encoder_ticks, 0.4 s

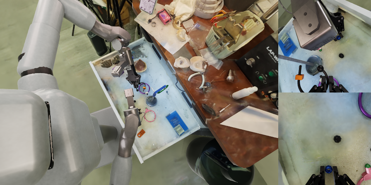R joints 13 10 -58 -100 -60 67 78, 249 59 17, 5 23 -97, 99 -17 1, 16. L joints -79 70 125 -94 -7 -41 -21, 311 184 101, 0 -79 -62, -78 39 -49, 5. Camera 244 -56 924, 8 23 -97, 94 -34 0
2193,2161,1386,905,1367,2816,2939,16,1148,2840,3467,984,1973,1582,1815,5

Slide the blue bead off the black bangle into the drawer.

2198,2167,1379,909,1404,2819,2911,0,1148,2840,3467,984,1973,1582,1815,0
